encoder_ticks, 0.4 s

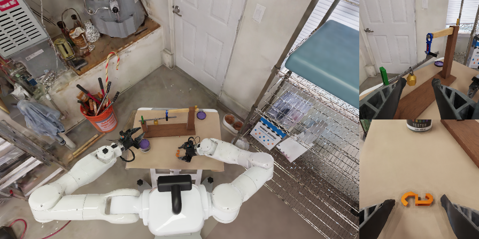R joints -21 -36 -15 -101 50 12 22, 373 -32 15, 14 69 -71, 98 -19 1, 66. L joints 89 12 -61 -125 -82 -12 -7, 424 194 240, 72 -62 -30, -65 -76 0, 43. Camera -99 3 1283, 50 -3 -86, -3 -100 2
1807,1639,1872,897,2616,2186,2294,66,3058,2188,1352,624,1120,1907,1973,43

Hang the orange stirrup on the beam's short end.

1806,1639,1872,898,2616,2185,2294,24,3058,2188,1352,624,1120,1907,1973,44
